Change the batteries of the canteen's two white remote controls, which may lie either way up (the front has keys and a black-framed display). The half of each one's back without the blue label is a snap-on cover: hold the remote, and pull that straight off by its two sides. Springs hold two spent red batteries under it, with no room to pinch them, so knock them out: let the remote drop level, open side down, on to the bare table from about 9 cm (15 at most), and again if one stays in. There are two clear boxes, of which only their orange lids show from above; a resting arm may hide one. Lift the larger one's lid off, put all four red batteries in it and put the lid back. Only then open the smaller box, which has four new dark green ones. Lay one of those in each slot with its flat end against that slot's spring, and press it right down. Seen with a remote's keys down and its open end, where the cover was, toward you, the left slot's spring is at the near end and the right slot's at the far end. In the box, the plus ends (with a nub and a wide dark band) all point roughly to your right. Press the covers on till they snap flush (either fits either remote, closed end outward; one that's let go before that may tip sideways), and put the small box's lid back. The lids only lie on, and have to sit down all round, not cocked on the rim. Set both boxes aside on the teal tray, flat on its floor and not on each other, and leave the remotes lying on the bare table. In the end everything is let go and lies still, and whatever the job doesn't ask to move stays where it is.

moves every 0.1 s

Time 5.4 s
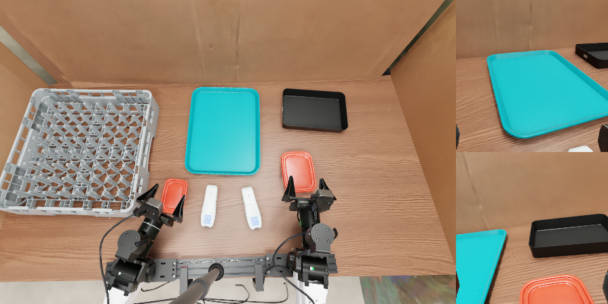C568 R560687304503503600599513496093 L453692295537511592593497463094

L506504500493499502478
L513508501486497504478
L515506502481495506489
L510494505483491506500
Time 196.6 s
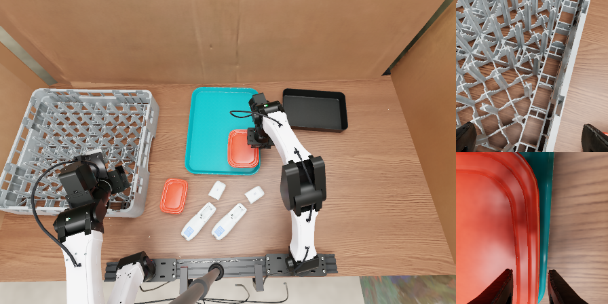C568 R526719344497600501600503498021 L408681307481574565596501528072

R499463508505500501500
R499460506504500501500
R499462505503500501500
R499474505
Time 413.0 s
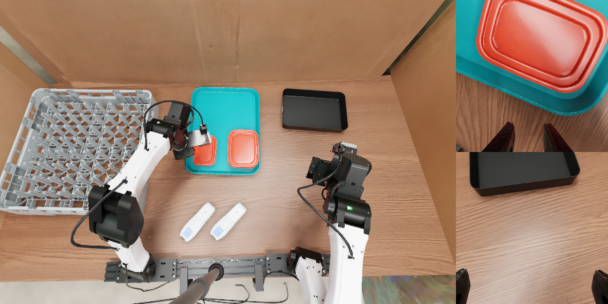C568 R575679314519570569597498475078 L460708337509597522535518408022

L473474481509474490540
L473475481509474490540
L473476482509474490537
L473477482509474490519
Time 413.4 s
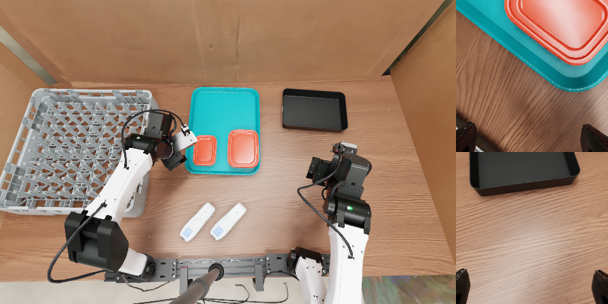C568 R575679314519570569597498475078 L450703331510594533558521422075

L472478482509475490509
L472478481510475490500
L472478481510475490500
L472479481510475490500
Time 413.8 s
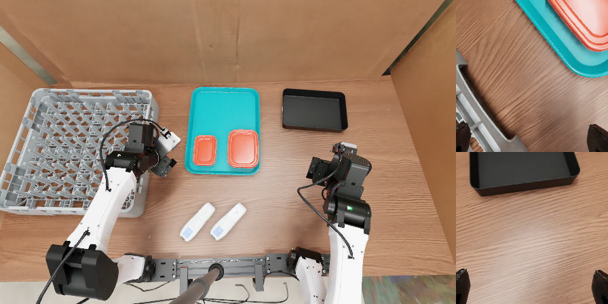C568 R575679314519570569597498475078 L441698326507590543577522441079

L472480482509474490500
L472481481509474490500
L472482482510475491500
L471482482510475491500
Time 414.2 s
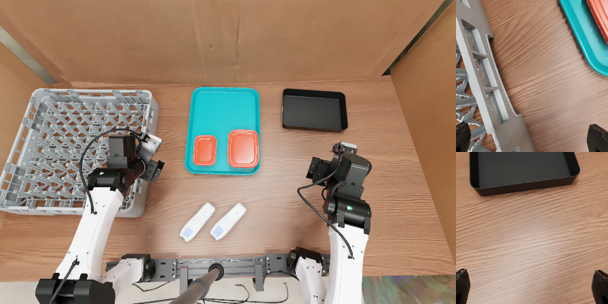C568 R575679314519570569597498475078 L431693320503586551591519464079

L470482482510475491500
L470483482510474492500
L471483481510475492500
L470484481509475492500
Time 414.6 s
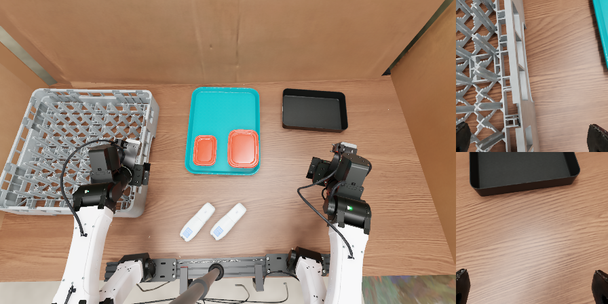C568 R575679314519570569597498475078 L422688315496581558598513489079

L471485482509476492500
L476488484508479493500
L481491485507482494500
L488494489505487496500
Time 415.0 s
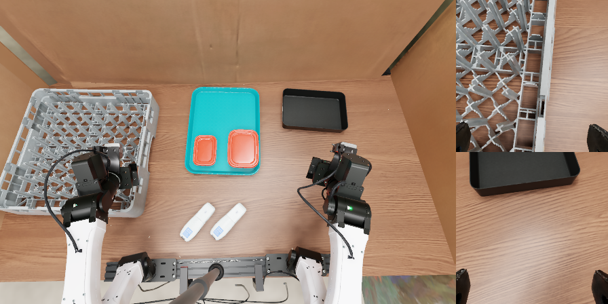C568 R575679314519570569597498475078 L414684311488577562599507509079

L490495490504489496500
L489496490504490497500
L489495489504490498500
L491495489504491498500
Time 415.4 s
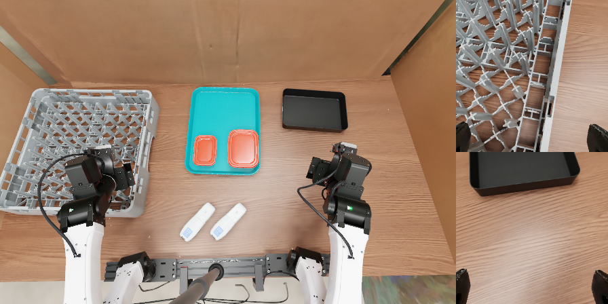C568 R575679314519570569597498475078 L411683310485576563598504518079

L492496490503492498500
L492497490503492498500
L492498490503492498500
L494498491502494498500
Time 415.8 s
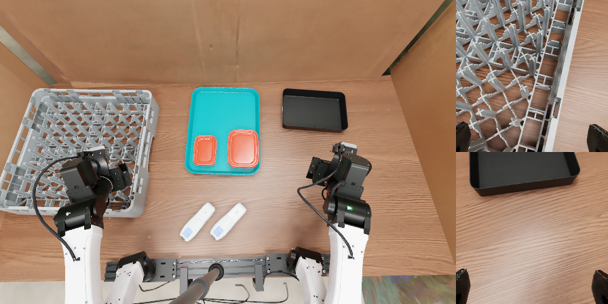C568 R575679314519570569597498475078 L408682309483575564597502524079

L497499492502495499500
L499499493501497499500
L500499494
L500499494
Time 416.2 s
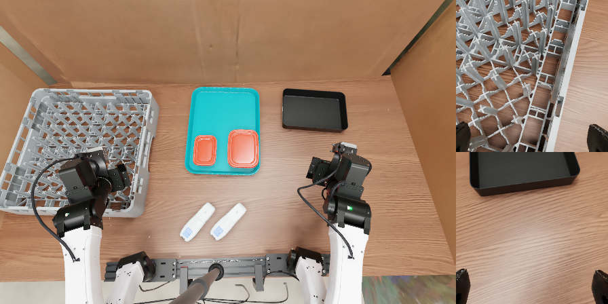C568 R575679314519570569597498475079 L408682308482575563597501526079

L500498495502498500500
L500499495
L500501497
L499502499
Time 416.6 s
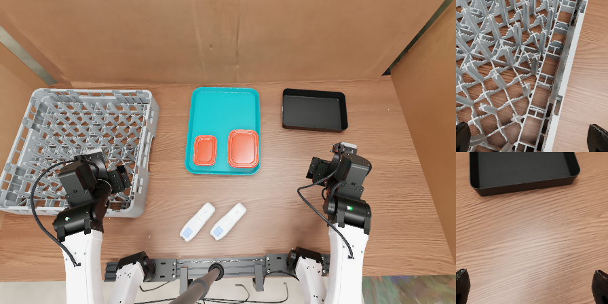C568 R575679314519570569597498475078 L408681307482574564596500527079

hold
hold
hold
hold
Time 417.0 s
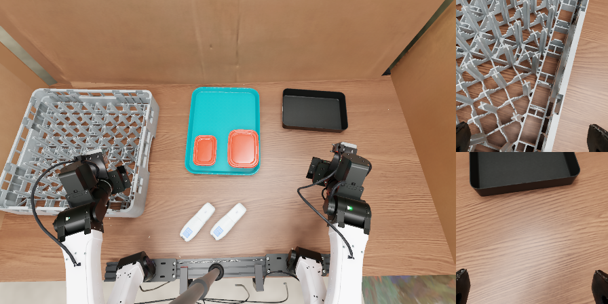C568 R575679314519570569597498475078 L408682307482575564596500527079

hold
hold
hold
hold
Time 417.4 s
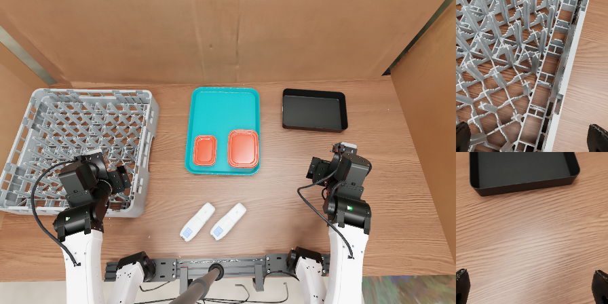C568 R575679314519570569597498475079 L408682307482575564596500527079

hold
hold
hold
hold
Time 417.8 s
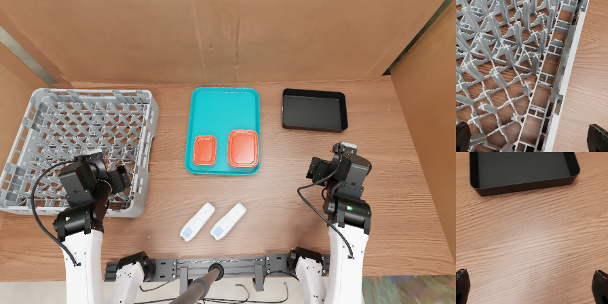C568 R575679314519570569597498475078 L408682307482574564596500527079

done
